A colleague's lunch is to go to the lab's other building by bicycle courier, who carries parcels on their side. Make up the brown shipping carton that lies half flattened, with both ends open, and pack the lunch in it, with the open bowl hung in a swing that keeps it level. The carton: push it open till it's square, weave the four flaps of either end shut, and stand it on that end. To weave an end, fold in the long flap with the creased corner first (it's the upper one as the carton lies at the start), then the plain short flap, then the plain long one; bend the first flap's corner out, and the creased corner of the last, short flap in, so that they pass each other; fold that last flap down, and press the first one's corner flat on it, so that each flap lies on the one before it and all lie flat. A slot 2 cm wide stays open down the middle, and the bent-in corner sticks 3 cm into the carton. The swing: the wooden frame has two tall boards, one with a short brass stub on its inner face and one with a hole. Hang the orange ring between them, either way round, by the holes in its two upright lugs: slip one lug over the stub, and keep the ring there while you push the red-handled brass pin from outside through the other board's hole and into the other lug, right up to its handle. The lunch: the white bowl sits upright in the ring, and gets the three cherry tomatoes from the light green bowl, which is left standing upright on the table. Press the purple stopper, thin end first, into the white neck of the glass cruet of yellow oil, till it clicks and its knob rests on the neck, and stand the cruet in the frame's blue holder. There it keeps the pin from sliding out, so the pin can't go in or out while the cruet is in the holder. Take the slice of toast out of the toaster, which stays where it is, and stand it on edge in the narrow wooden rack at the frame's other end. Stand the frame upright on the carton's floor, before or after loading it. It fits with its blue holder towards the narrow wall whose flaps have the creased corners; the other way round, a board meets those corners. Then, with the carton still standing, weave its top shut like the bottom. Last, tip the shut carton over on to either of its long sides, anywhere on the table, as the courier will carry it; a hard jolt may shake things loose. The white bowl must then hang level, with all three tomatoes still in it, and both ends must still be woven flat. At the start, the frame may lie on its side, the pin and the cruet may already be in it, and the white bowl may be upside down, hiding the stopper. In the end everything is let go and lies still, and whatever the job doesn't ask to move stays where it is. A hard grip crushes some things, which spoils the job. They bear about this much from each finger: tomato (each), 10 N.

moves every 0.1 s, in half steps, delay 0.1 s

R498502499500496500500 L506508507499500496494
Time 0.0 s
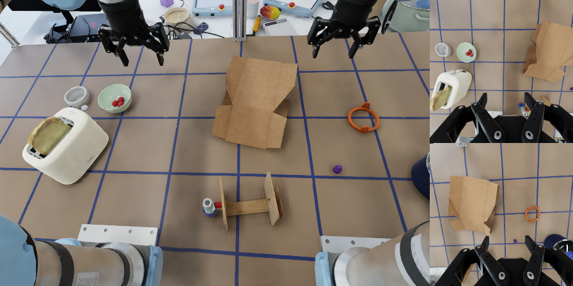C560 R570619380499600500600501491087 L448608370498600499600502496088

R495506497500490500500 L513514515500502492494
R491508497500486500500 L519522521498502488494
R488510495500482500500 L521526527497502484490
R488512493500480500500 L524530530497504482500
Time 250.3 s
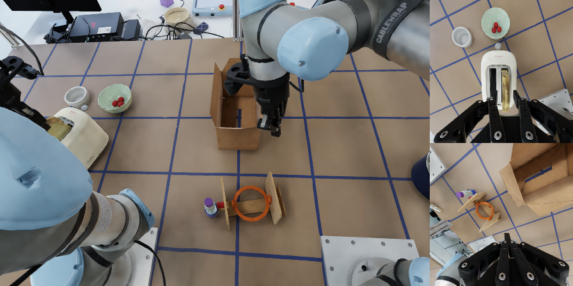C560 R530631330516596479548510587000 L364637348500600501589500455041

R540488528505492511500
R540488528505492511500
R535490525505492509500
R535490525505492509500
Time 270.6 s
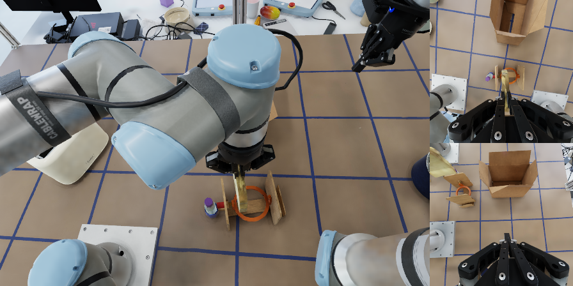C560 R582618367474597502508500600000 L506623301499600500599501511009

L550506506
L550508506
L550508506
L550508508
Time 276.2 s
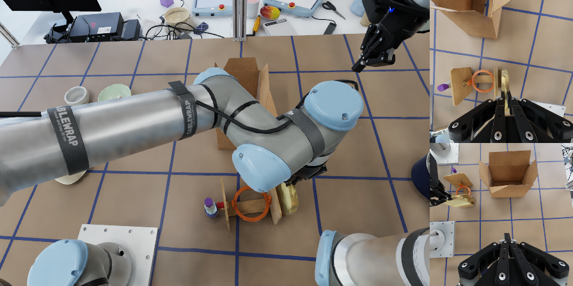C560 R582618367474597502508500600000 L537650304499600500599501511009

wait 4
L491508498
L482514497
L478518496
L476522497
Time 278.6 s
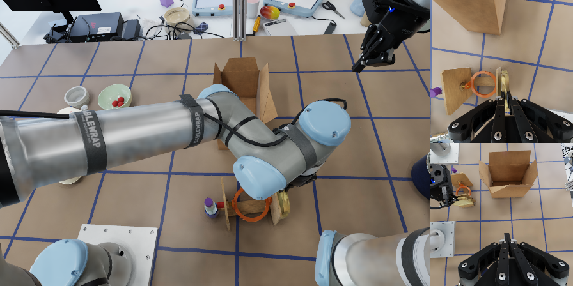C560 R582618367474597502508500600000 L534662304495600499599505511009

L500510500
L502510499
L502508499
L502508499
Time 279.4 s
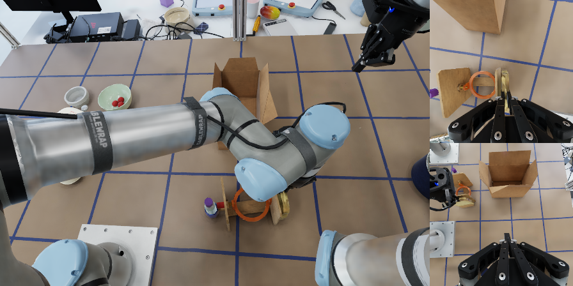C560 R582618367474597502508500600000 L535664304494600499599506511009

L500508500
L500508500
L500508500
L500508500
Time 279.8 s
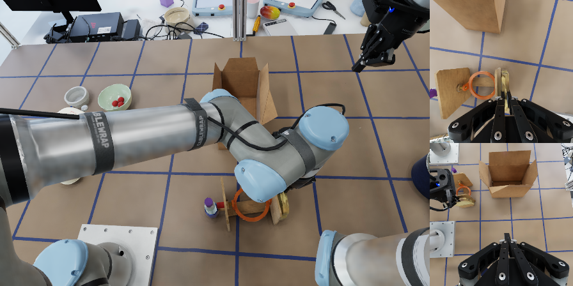C560 R582618367474597502508500600000 L534665304494600499599506511009

L500506500
hold
hold
hold
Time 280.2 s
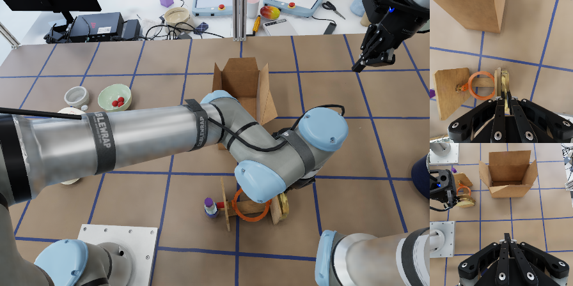C560 R582618367474597502508500600000 L535666304494600499599506511009

hold
L502500499501502502514
L504500499
L508500500501500502514
L509500502500500500514
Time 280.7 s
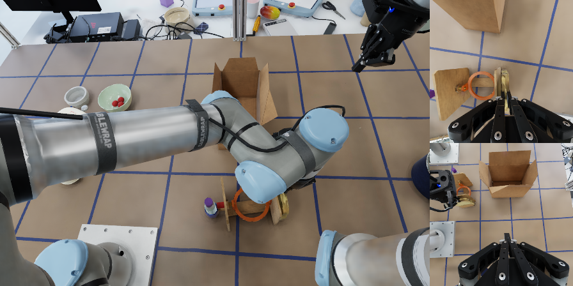C560 R582618367474597502508500600000 L535666304493600499599507511011

L508498500500500500514
L506498500
L504496501
L504498501
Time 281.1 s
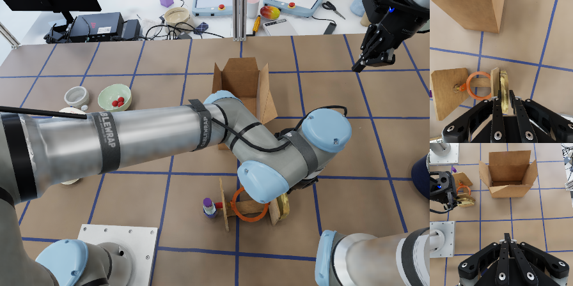C560 R582618367474597502508500600000 L535666304493600500599507511023

L502498499
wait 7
L500486500
L500474500
L501468502
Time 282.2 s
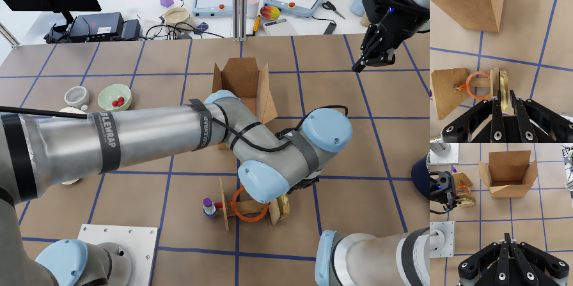C560 R582618367474597502508500600000 L536665304493600499599507511025

L502462501
L505458503
L507456502
L509454502
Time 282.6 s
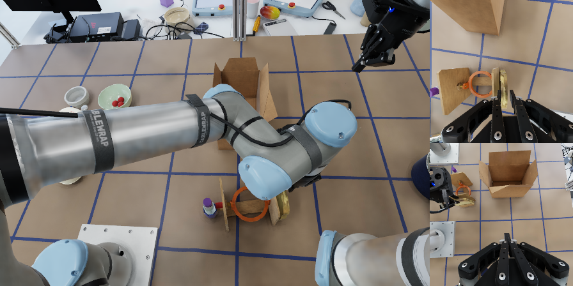C560 R582618367474597502508500600000 L536660304493600499599507511025

L511452501
L511454501
L511454501
L511454501
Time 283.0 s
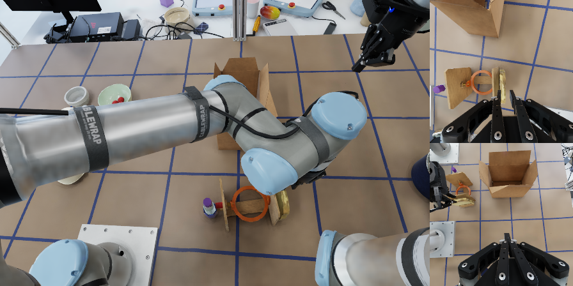C560 R582618367474597502508500600000 L537655304493600499599507511025

L513452500
L513452502
L513452502
L513452502
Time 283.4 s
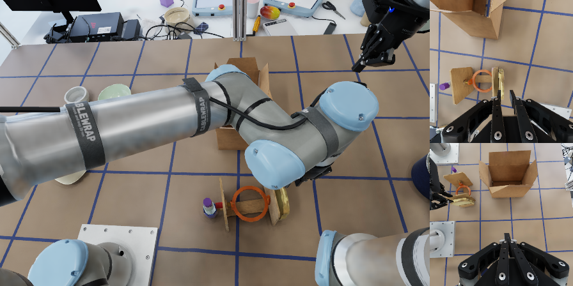C560 R582618367474597502508500600000 L539649304493600499599507511025

L513452502
L513454502
L511466501
L506476500
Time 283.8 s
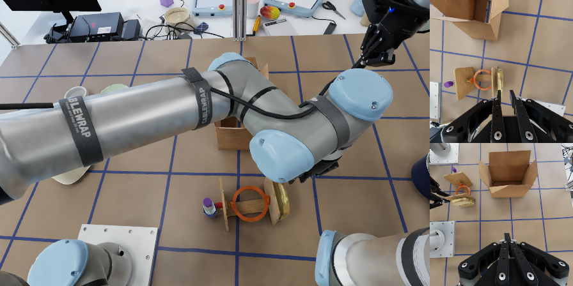C560 R582618367474597502508500600000 L540644304493600499599507511025

L504486501
L502494499
hold
hold
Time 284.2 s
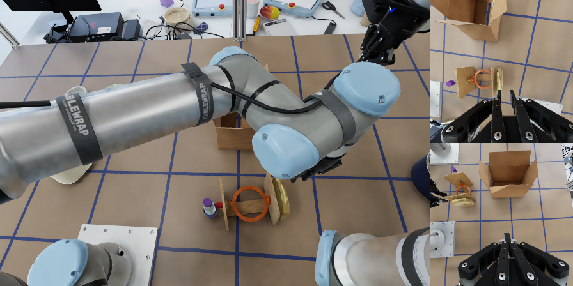C560 R582618367474597502508500600000 L541642304493600499599507511025

hold
L490498507501496502500
L481494514502492501500
L471492521503490503500
L464492525505488503500
L458492527506486505500
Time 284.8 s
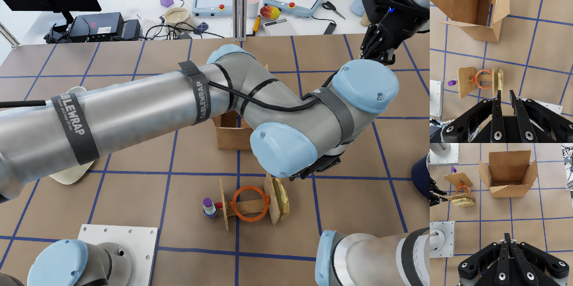C560 R582618367474597502508500600000 L539641306493600500599507514025

L456492528506486505500
L456492528506486505500
L456492528506486505500
L456492528503486503500
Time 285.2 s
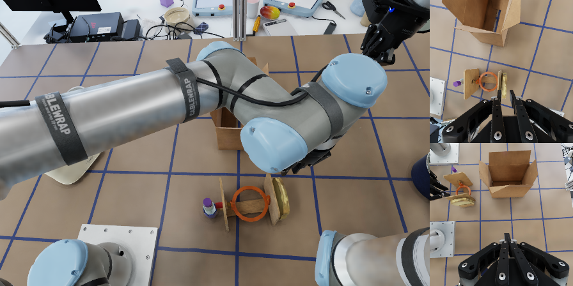C560 R582618367474597502508500600000 L534640309491600502598508520025

L456492528503484503500
L456492528503484503500
L456492528506484505500
L456492528506486505500
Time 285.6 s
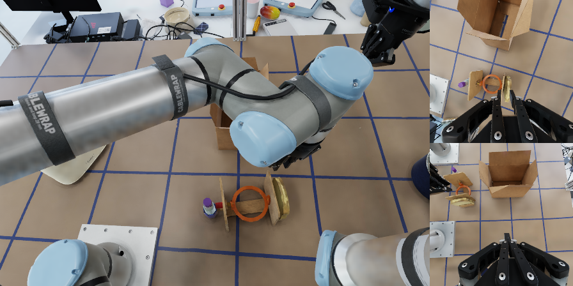C560 R582618367474597502508500600000 L529638312490599503596509526025

L456492528506486505500
L456492528506486505500
L456492528506486505500
L456492528506486505500
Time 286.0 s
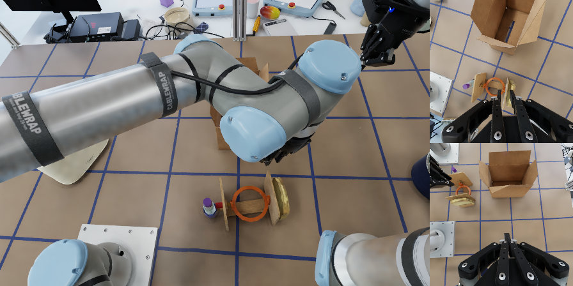C560 R582618367474597502508500600000 L524637316488599505594510532025

L456492528506484505500
L456492528506484505500
L456492528506484505500
L456492528506486505500
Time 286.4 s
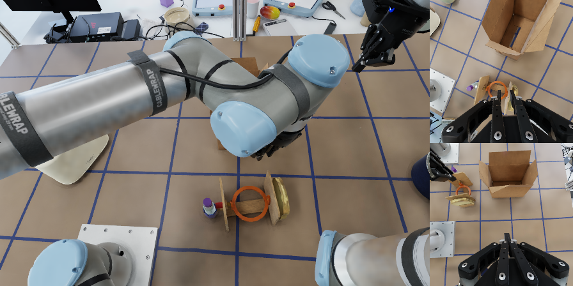C560 R582618367474597502508500600000 L519636319486599506592511538025

L456492528505486503500
L456492528505486503500
L456492528503486503500
L456492528504484505505
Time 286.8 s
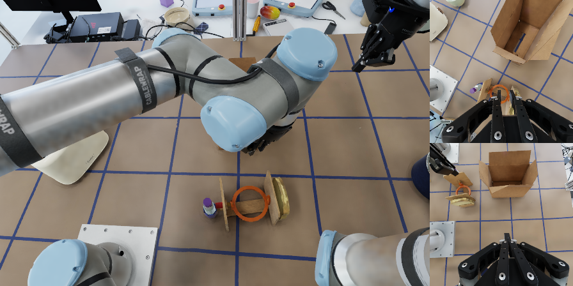C560 R582618367474597502508500600000 L514635322485599507589511543025

L456492528504484505505
L456494528506484505505
L456494528506486505505
L456494526506486505500
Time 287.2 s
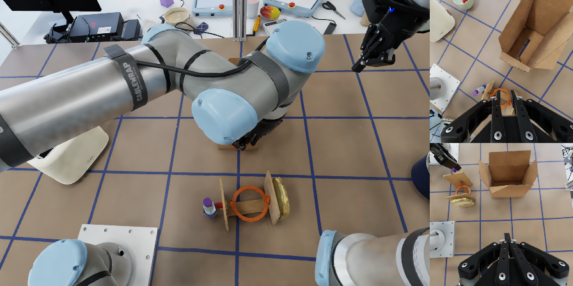C560 R582618367474597502508500600000 L509633325482598508586512549030

L456494526506486505500
L456494526506486505500
L456494528506486505500
L456496528506484505500
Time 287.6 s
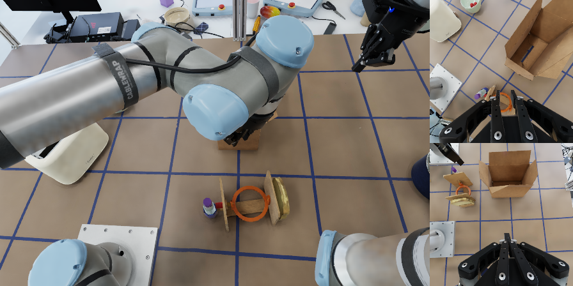C560 R582618367474597502508500600000 L504632328480598509583512554030

L454496528505484503500
L454498528505484503500
L454500528505486503500
L456500528506486505500
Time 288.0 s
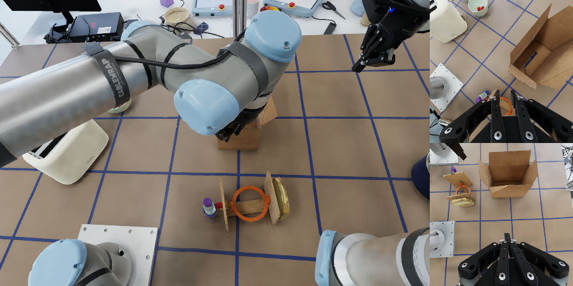C560 R582618367474597502508500600000 L499632332478597510579511560030

L456500528506486505500
L456500528504486505500
L456500528504484505500
L456500528504484505500
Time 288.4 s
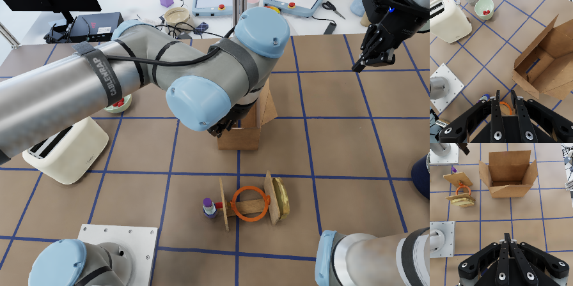C560 R582618367474597502508500600000 L494632335476597511575511565030

L454502528506484505500
L454502528506486505500
L454502528506486505500
L456502528505486503500
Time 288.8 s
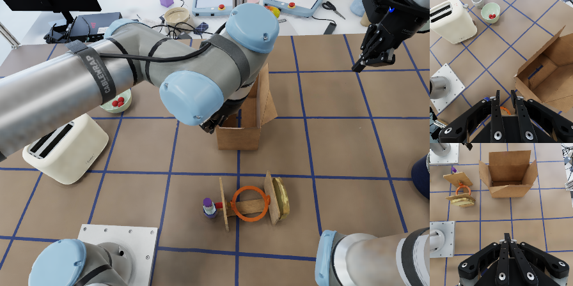C560 R582618367474597502508500600000 L489631338474596511571511569030

L456502528505486503500
L456502528505486503500
L456502528506486505500
L456502528506484505500
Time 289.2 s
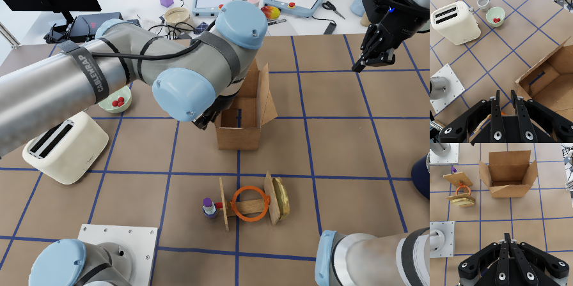C560 R582618367474597502508500600000 L484631342472595511567511574030

L456502528506484505500
L456504528506484505500
L454504528506484505500
L454504526506486505500
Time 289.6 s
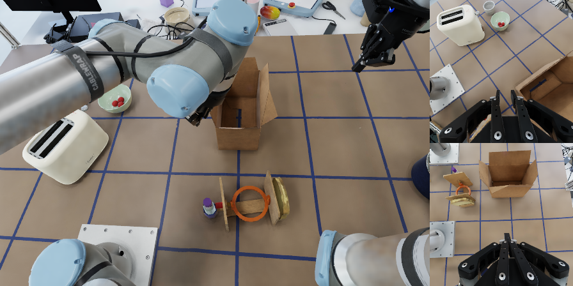C560 R582618367474597502508500600000 L479632345470595512562510578030

L454504526505486503500
L456504526505486503500
L456504528505486503500
L456508528506484505500
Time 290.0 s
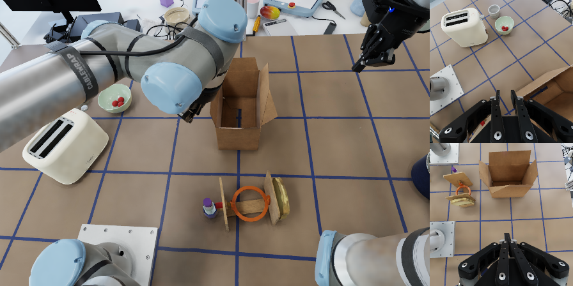C560 R582618367474597502508500600000 L474632348468594512557509582030

L456512528506484505500
L458514527504484505500
L457518525504484505500
L457520525504486505500
